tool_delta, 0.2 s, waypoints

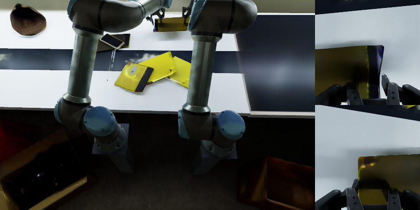R 185 899 1105, -22 97 0, -97 -22 -1, 49. L -17 897 1109, 22 98 -1, -98 22 3, 49. Camera 970, -1 87 49, 100 2 0

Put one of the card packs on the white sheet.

R497513507500499502499 L493510502501500503499
